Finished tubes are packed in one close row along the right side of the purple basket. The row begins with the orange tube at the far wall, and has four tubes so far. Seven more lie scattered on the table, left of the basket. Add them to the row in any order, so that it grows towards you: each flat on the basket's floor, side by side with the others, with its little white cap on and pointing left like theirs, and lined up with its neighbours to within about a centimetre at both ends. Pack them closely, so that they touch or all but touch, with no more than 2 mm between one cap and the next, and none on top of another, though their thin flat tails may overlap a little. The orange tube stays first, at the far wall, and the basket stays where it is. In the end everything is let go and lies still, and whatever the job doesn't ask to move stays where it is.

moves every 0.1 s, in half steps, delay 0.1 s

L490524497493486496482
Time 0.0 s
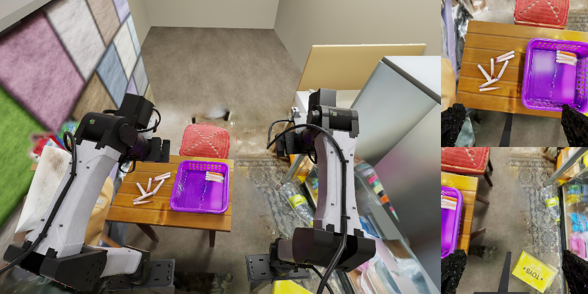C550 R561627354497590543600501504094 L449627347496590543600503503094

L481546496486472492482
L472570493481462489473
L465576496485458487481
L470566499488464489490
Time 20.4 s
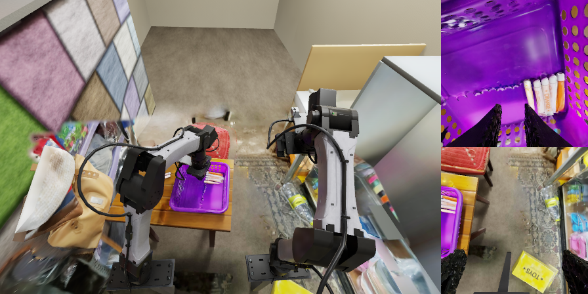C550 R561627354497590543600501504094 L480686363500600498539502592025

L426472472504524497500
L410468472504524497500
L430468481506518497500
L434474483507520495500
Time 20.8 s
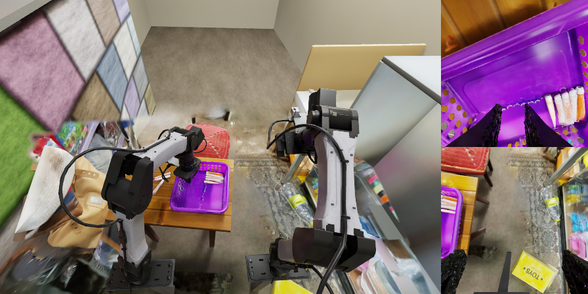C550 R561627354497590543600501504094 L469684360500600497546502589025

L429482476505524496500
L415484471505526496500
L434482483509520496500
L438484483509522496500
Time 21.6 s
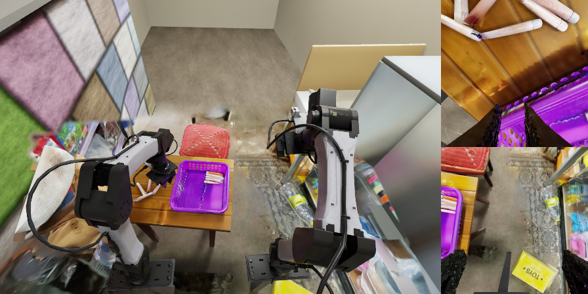C550 R561627354497590543600501504094 L446683352501600493561505579025

L436500491514526496500
L422506484514528496500
L438500492515520497500
L443506495515522497500
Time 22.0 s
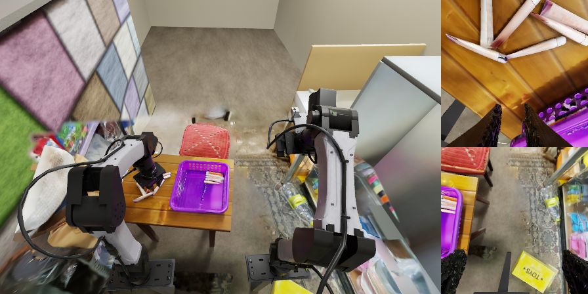C550 R561627354497590543600501504094 L435685348502600493570504571025

L444512498515526497500
L437518494514524499500
L441516494514520499500
L459520500516520500500
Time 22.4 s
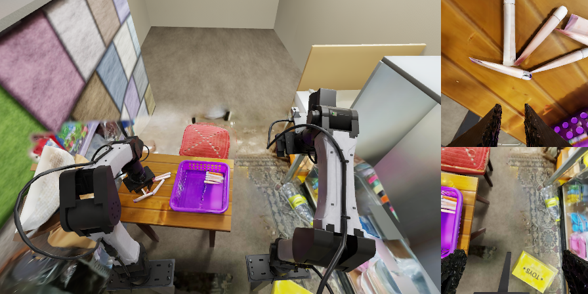C550 R561627354497590544600501504094 L426688346503600493576503565025

L472522505516520500500
L478524506515518502500
L479520509513514501500
L482520508513510501500
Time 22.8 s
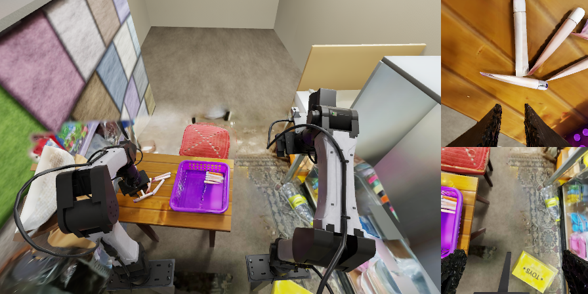C550 R561627354497590544600501504094 L423692345503600494582501558025

L483520506512506500500
L485522503509506500500
L485522503509506500500
L485524503507504499500
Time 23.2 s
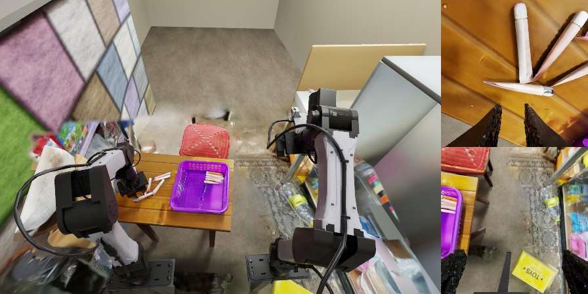C550 R561627354497590544600501504094 L421693346502600496584500554025

L487522502507502499500
L492518502507548499500
L495514502509594500500
L496512503510630499500
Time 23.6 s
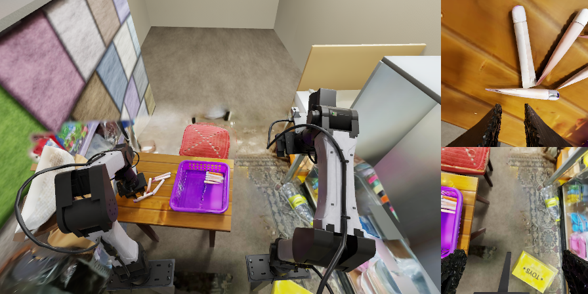C550 R561627354497590544600501504094 L420695346502600496595499530025

L495512502510648499500
L495510502510658499500
L495510502509662500500
L496510503509664500500
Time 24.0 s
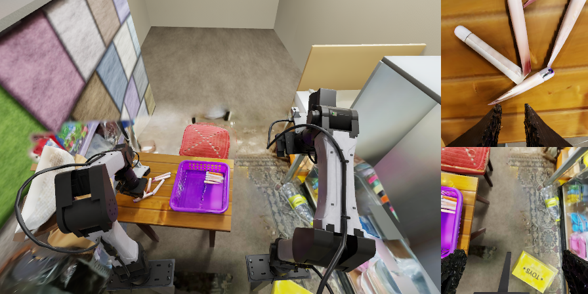C550 R561627354497590544600501504094 L419695346501600497594498465025

L497510501509666500500
L497510501507620499500
L497510501505574498500
L498510499505536498500
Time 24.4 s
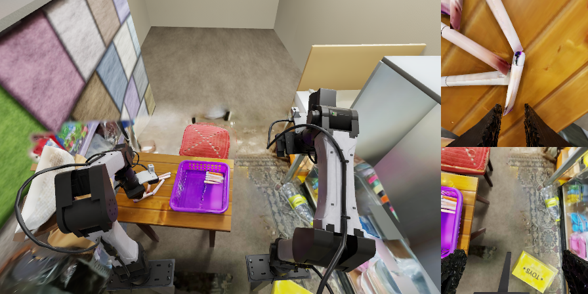C550 R561627354497590544600501504094 L419695346500600498552498414025

L497510501505518498500
L497508501505508498500
L497510501
L497508501
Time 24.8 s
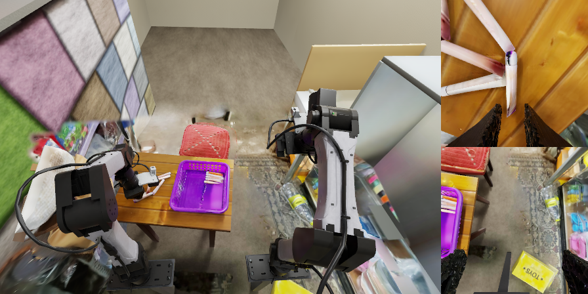C550 R561627354497590544600501504094 L419695346500600498546498411025

L497508501
L498508499
L498510499
L497508501
L498510499
L498508499
L498508499
L498508499
L498510499
L498508499
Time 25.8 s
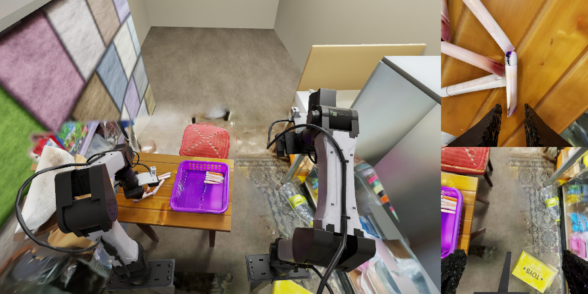C550 R561627354497590544600501504094 L419695346500600498546499411025

L498506499
L497504501
L497504501
L498504499
L500504500
L500504500
L500504500
L500504500
L498510499
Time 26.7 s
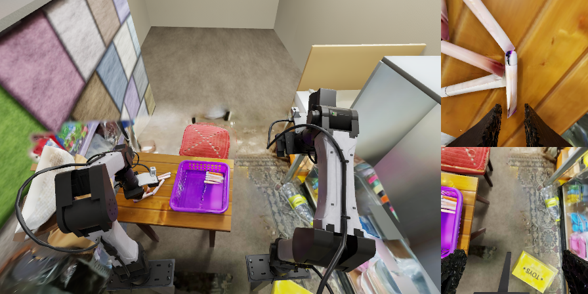C550 R561627354497590544600501504094 L419696346500600499546499411025

L498516499504496500500
L497516501504496500500
L498514503504496500500
L497514505504496500500
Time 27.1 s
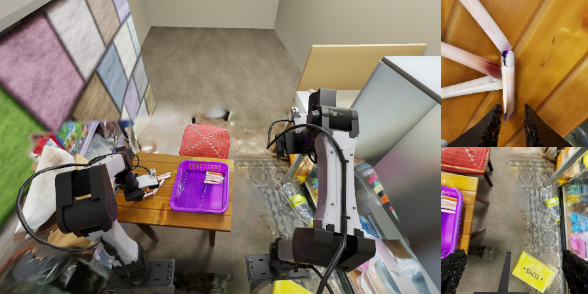C550 R561627354497590544600501504094 L419698346500600499547500411025

L497518505
L498522503
L499518502
L499518502
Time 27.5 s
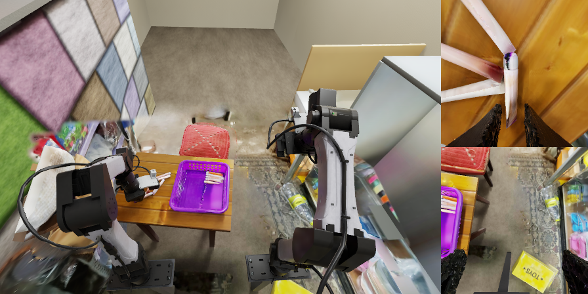C550 R561627354497590544600501504094 L419700346500600500547500412025

L499520502
L500524500
L500520500
L500518500
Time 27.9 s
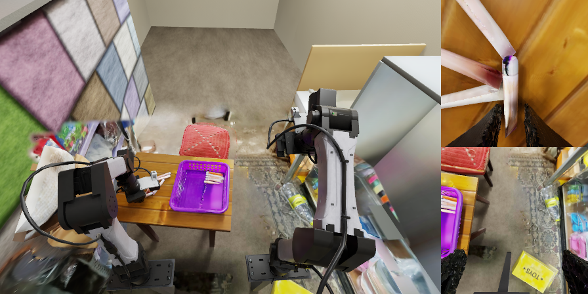C550 R561627354497590544600501504094 L419702346500600500547500412025

L499520502
L500500500500500500500
L500500500
L499498502
hold
L498502503502500501480
L498504503502500501480
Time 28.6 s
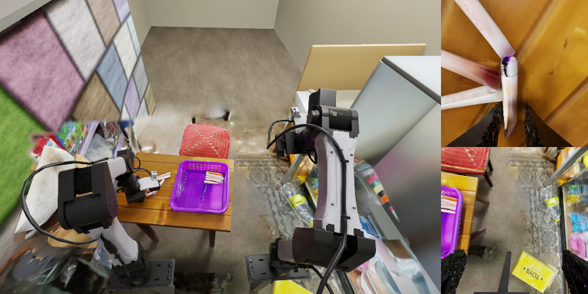C550 R561627354497590544600501504094 L419702346500600500547500412014

L498504503502500501491
L499504502
L499502502
hold
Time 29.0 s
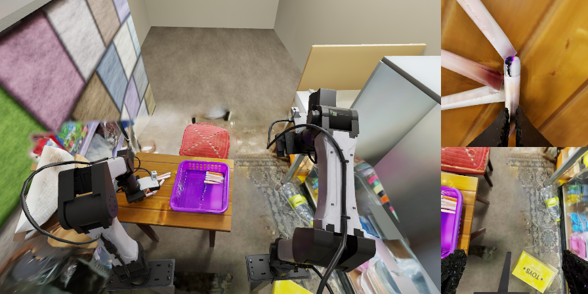C550 R561627354497590544600501504094 L419702346500600500547500412008

L506474501
L512446502
L539416508500486500500
L563388519502474501500
L556406515502428501500
L532438500498384499500
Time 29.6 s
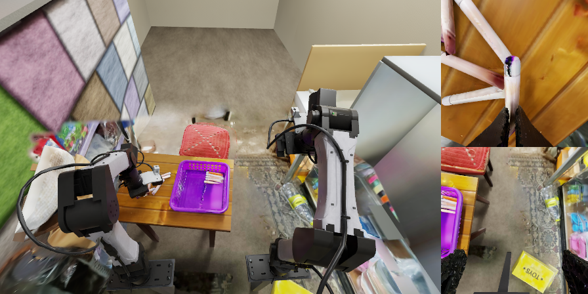C550 R561627354497590544600501504094 L426691350499600502559502419007

L511470485495352497500
L502478488495338497500
L502476497498332499500
L500476500500328500500
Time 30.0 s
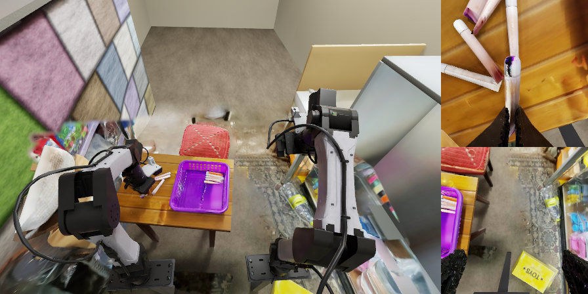C550 R561627354497590544600501504094 L427691347501600498598499481007

L500476504501326503500
L500476504501326503500
L525464512501366503500
L549450519503404504500
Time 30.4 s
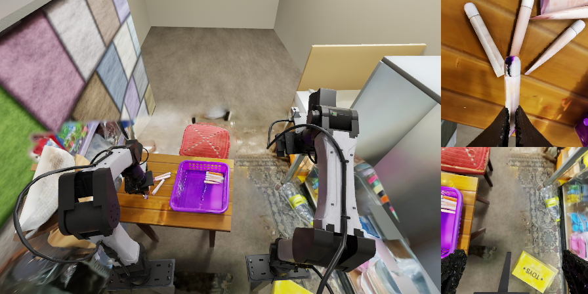C550 R561627354497590544600501504094 L428690346502600497588500548007

L571440524503436504500
L559448517503456502500
L558456512501460503500
L564462509501462503500
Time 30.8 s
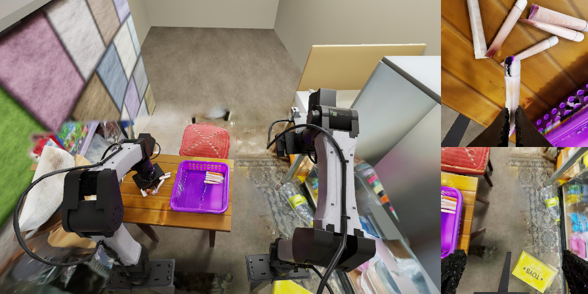C550 R561627354497590544600501504094 L439685350502600498574500567007

L581460516501464503500
L564468513501470503500
L560476511498468503500
L565484511496466503500
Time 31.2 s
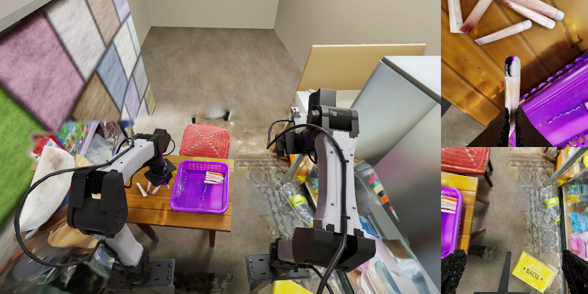C550 R561627354497590544600501504094 L450681353502600500566498575007

L579484515496464503500
L565486511498472503500
L563490510498470503500
L565492511498466503500
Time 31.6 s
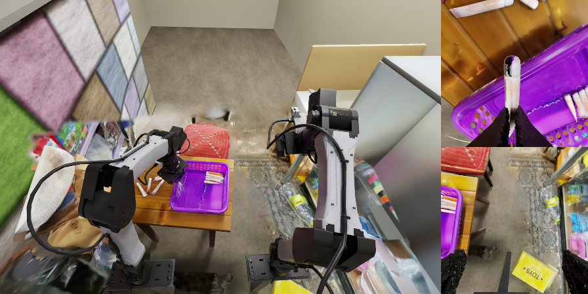C550 R561627354497590544600501504094 L462681355502600499557499582007

L581494516498466503500
L563494510498472503500
L560500511498470503500
L563506510497466505500
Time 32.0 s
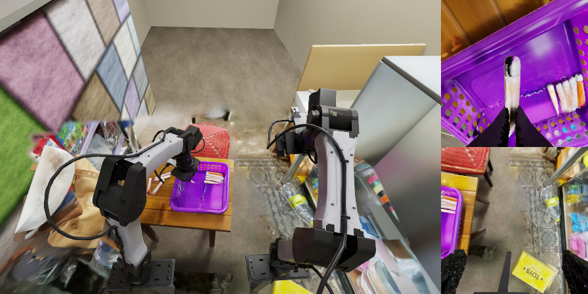C550 R561627354497590544600501504094 L474682358503600499548499588007

L579510515498466503500
L564508509498474503500
L560514508498472503500
L559522513500468504500
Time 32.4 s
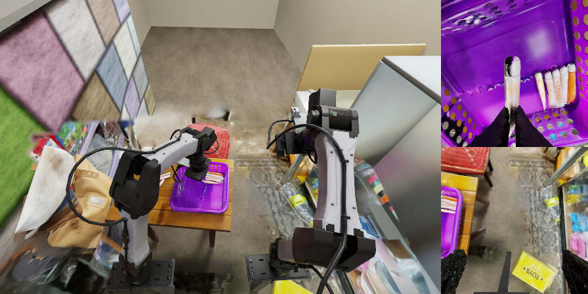C550 R561627354497590544600501504094 L485685360502600498538501593007

L565528516500468504500
L559526510500474504500
L544526511502476501500
L529524514504476500500
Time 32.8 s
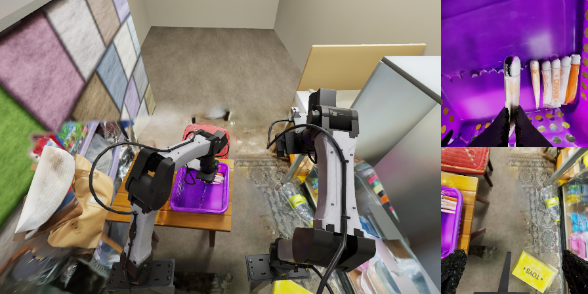C550 R561627354497590544600501504094 L493691360501600496527504596007

L524524514504478500500
L525524512504482500500
L525522509504486500500
L523520508504488500500
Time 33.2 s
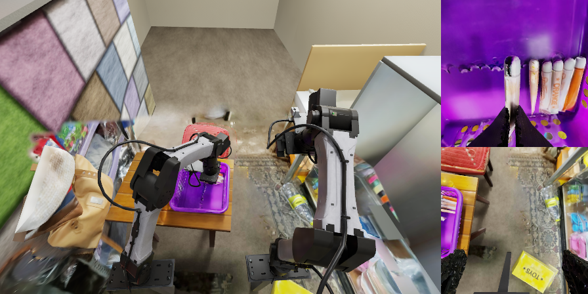C550 R561627354497590544600501504094 L495695362501600497518503598007

L520518509504490500500
L518520505503490502500
L518520505503490502500
L516518504502492501500
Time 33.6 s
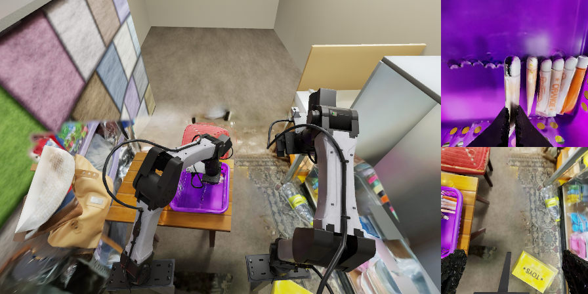C550 R561627354497590544600501504094 L497697363502600497515502599007

L512512502502494501500
L509508500
L509506500
L507506499
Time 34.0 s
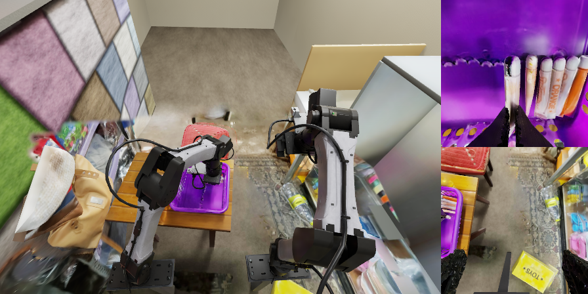C550 R561627354497590544600501504094 L497698363502600498513502599007

L507506499
L507506499
L508506498
L508506498
L507506499
L507506499
L507506499
L508506498
L508506498
L507504499
L504502500
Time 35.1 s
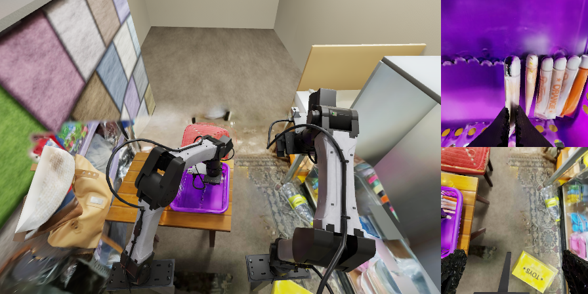C550 R561627354497590544600501504094 L497698363502600498513502599007

L504502500
L504502500
L504502500
L504502500
L504502500
L503502502
hold
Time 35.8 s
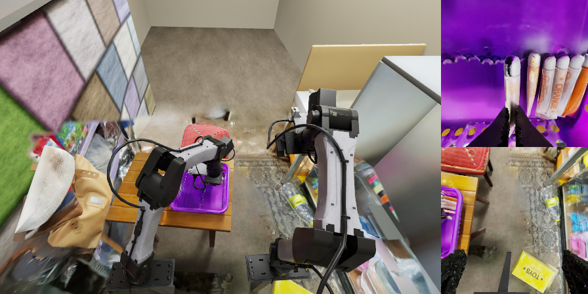C550 R561627354497590544600501504094 L498699362502600497512503599007

L503498504
L503496504
L503496504
L502502505
L501508507503498502500
L498514508
L497516510
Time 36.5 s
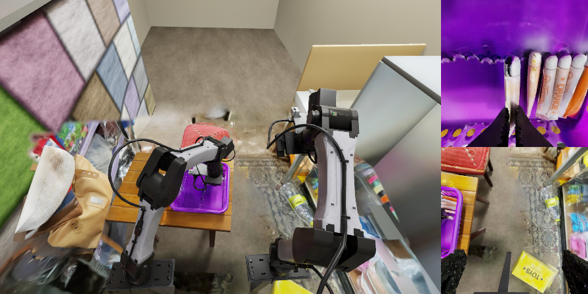C550 R561627354497590544600501504094 L499700363502600498512502599007

L494518506
L493520505
L492522502
L488524500
